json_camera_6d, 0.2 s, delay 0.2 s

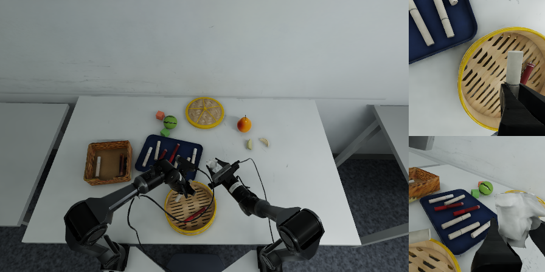R 36 117 965, -57 -55 61, 79 -57 23, 43. L -81 210 937, 19 46 87, 82 41 -40, 14. Camera 1045, 2 -54 -84
{"right": {"position": [0.036, 0.117, 0.965], "rotation": [-0.223, -0.610, -0.761, 0.789, -0.571, 0.227], "gripper": 0.043}, "left": {"position": [-0.081, 0.210, 0.937], "rotation": [0.539, -0.788, 0.297, 0.820, 0.410, -0.400], "gripper": 0.014}}

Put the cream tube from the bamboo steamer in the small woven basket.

{"right": {"position": [-0.006, 0.147, 0.960], "rotation": [-0.234, -0.603, -0.763, 0.734, -0.624, 0.269], "gripper": 0.038}, "left": {"position": [-0.110, 0.156, 0.928], "rotation": [0.359, -0.874, 0.328, 0.897, 0.226, -0.380], "gripper": 0.000}}
